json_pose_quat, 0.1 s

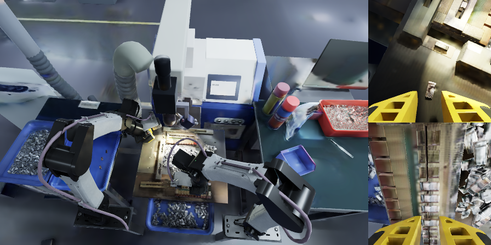R 132 -74 74, 0 -2 -100, 100 0 0, 16. L 357 154 76, 24 -47 -85, -90 -44 -1, 21. Camera -85 -30 872, 55 3 -84, 7 -100 1
{"right": {"position": [0.132, -0.074, 0.074], "rotation": [0.004, 0.707, 0.707, -0.007], "gripper": 0.016}, "left": {"position": [0.357, 0.154, 0.076], "rotation": [0.139, 0.816, -0.510, 0.234], "gripper": 0.021}}

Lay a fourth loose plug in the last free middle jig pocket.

{"right": {"position": [0.132, -0.075, 0.074], "rotation": [0.004, 0.707, 0.708, -0.007], "gripper": 0.012}, "left": {"rotation": [0.138, 0.816, -0.511, 0.233], "gripper": 0.022}}
